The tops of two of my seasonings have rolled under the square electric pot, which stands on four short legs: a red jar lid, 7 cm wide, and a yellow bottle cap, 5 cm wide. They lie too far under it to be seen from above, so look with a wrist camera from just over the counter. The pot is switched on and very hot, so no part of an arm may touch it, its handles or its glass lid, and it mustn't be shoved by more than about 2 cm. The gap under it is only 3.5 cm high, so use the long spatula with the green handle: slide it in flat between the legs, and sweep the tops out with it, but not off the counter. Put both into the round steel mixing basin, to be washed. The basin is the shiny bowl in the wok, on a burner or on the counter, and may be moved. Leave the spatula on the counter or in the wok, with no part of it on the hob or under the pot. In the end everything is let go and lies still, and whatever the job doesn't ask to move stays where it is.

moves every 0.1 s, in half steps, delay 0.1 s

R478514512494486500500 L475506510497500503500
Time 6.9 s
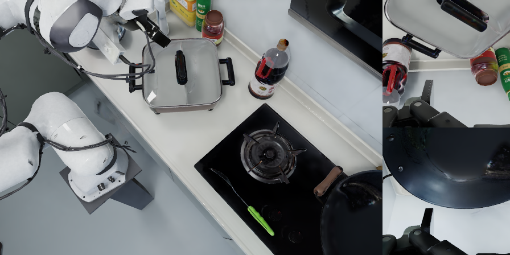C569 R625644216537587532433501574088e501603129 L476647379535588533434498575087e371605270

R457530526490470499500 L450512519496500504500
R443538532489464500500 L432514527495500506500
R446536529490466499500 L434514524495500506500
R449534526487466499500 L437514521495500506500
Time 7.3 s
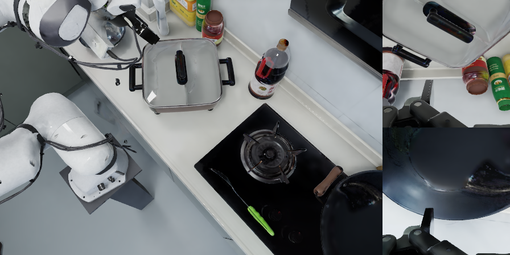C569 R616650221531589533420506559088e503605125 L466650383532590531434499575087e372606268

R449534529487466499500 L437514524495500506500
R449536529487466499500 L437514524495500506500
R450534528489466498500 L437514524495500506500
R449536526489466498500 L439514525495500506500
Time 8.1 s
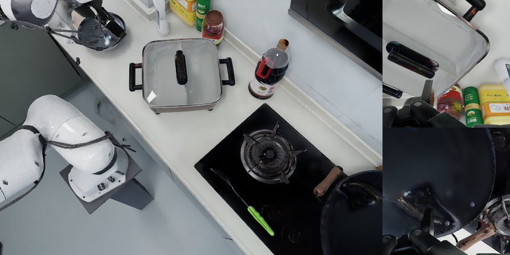C569 R595665232517595527402515511088e515604116 L441656392525594523433499574087e374604267

R449538529489468500500 L437514524495500506500
R449538529490466499500 L437514524493500507500
R449538529490468499500 L439514525495500506500
R449538526490468499500 L436516525495500506500
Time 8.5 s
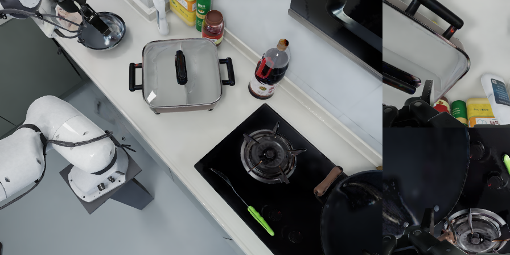C569 R584673237512597523402515486088e523600115 L428659397521596519433500574087e376601269

R449538526487468499500 L436514525495500506500
R449538529489470500500 L437514524493500507500
R449538529489470500500 L439514525493500507500
R453534525490470499500 L444514522495500506500
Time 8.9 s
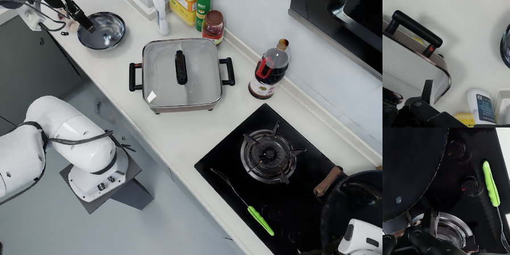C569 R574681242508598516408513462088e531594119 L415662401517597516433500574087e378597273

R460528520492476500500 L451512518496502504500
R468522517494482500500 L462508514
R482512511497490500500 L479504511
R486510509497492500500 L483504509497500503500
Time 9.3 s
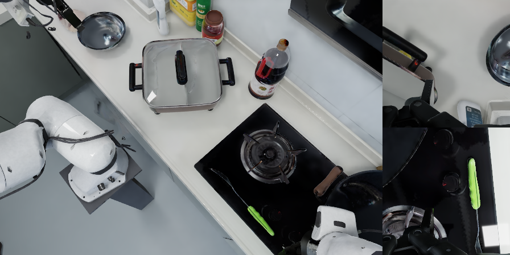C569 R566687246506599512416511447088e538588126 L405664405514598513433500574087e379595277

R485510508497490500500 L482504508
R481512509497490500500 L479506508
R485510511497492500500 L485504508499500501500
R489508506497494500500 L486504506
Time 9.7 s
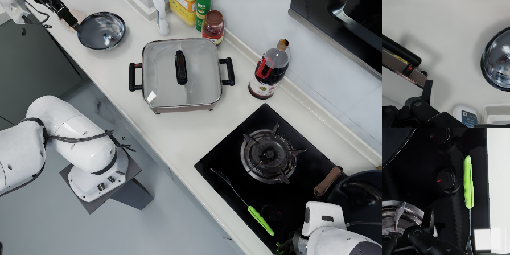C569 R564689247506599510419510442088e539586128 L402664406513598512433500574087e379594279

R488508508497492500500 L488504508
R486508509497492500500 L485504508499500501500
R488508508499494501500 L486504506
R493504505 L495502506
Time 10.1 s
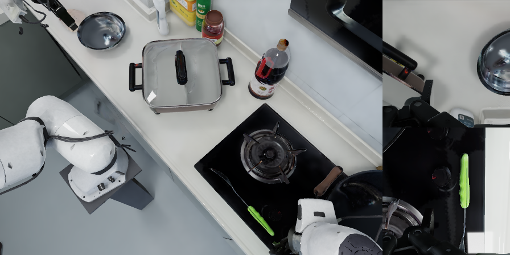C569 R561690248505600508422509438088e540585131 L400665407512599511432500574087e379593280

hold
hold
hold
hold
R493516510499500501460 L508526491505506491500
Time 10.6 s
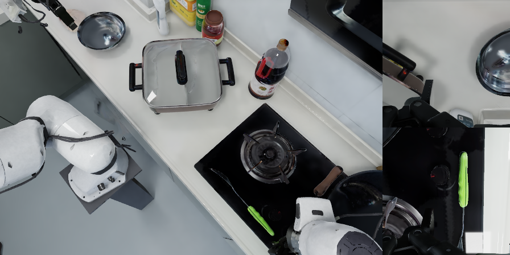C569 R561691248505600508423509437088e541584133 L399665407512599511433500574087e379593280

R489532517499500501460 L516552479510512480500
R487544526497500503460 L521572471514514472500
R487542526497500503470 L517568470516514474500
R485536525497500503480 L517562475515514475500
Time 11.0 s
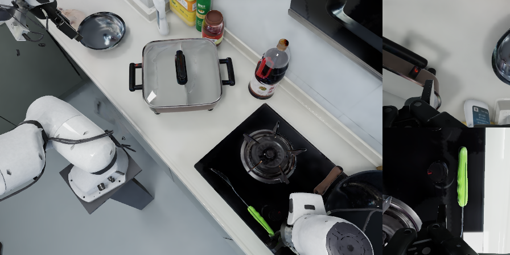C569 R559697252503600507423507437060e542581140 L402676403526595516439503579087e374600274

R485538525499500501490 L520562475515514475500
R485540525499500501500 L519564474515512475500
R488540525497500503500 L517562472515512475500
R488540525 L519562474515514475500
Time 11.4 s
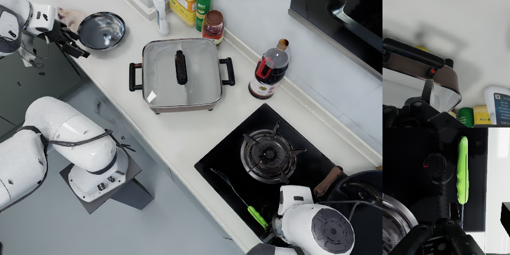C569 R556705256502600506423505437045e544577152 L407688398544587522448506585087e368611266

R488540525497500503500 L519562477515514475500
R487542520 L522564476515512475500
R487540520497500503500 L522562476513512477500
R490542520 L520562478513512477500
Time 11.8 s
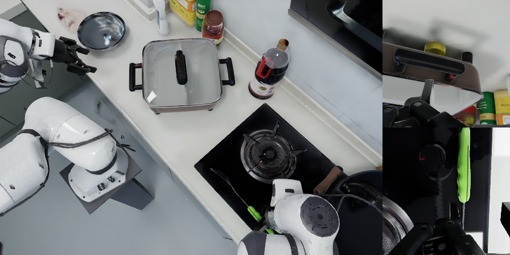C569 R554713260500600504423502436045e546576165 L411701393561575525457506590087e364621262

R490542520 L522562479515512478500e474564490
R492546514499500501500 L523564483513512480500e472566496
R493546510 L523564483512510478500
R498542509 L519558485509508484500
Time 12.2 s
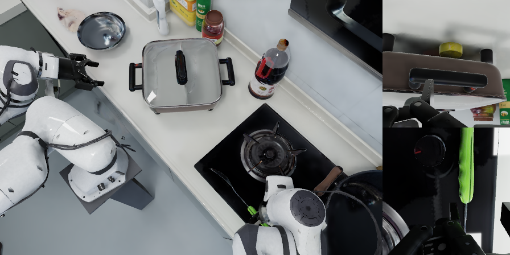C569 R552722263499600503423501436045e548576177 L416714388574562525465504594087e360633260

R499536507 L517550491508508488500
R499528504 L515536492507506490500
R499516501 L507522498504504493500
R499514501 L506518497504502496500
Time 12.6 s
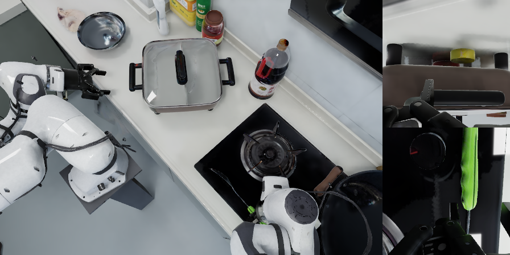C569 R552728264498600502423500436045e548578185 L419724385580554524470502595087e356640261

R501514501 L507516495503502497500
R501518501 L510520495503502494500e494530497
R501516501 L507516498504502496500e496532496
R501510501 L506512500504504496500
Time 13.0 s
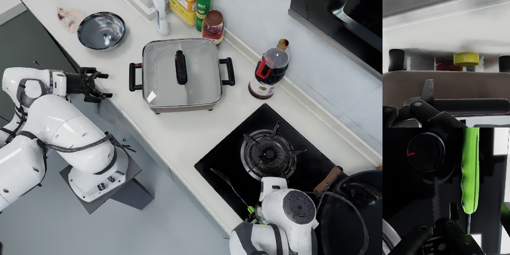C569 R552731264498600503423500436045e549578188 L420727384582551524471501596087e355644262

R501510501 L506512497
R501512501 L504512498503502497500
R501512501 L506512500
R501508501 L503508500
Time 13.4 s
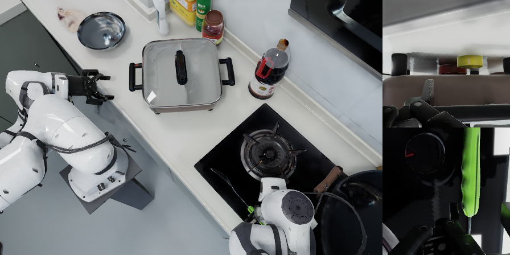C569 R552733264498600503423500436045e549579190 L421730384584549523473500596087e354647262

hold
hold
hold
hold
R501514501
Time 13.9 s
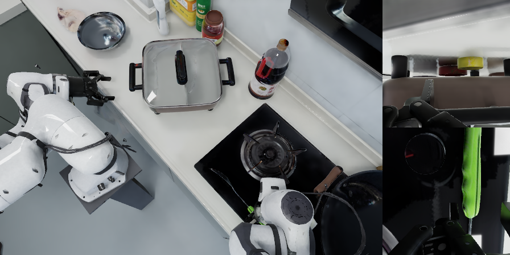C569 R552733264498600503423500436045e549579191 L422731384584549524473500596087e354648262

R501526501
R501534501
R503532503
R503528503
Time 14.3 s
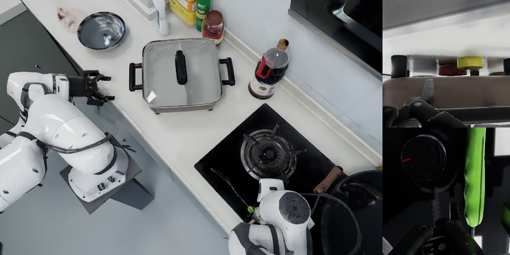C569 R552738264498600502423500436045e550581196 L422730384584549524473500596087e354648262

R501528501
R501518501
R501506501500500500460
R501498501500500500460
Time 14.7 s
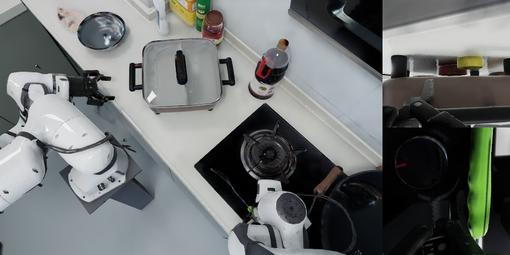C569 R552743264498600503423500436044e551583202 L422730384584549524473500596087e354648262

R501498499500498500460
R501500499500498500468
R501498499500500500478
R500498497500500500479
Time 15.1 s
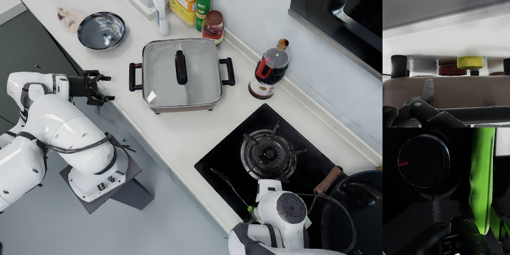C569 R552743264498600503423501436021e551583202 L422730384584549524473500596087e354648262

R500500497500500500479
R500500500500500500479
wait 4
R492486506
R484470515
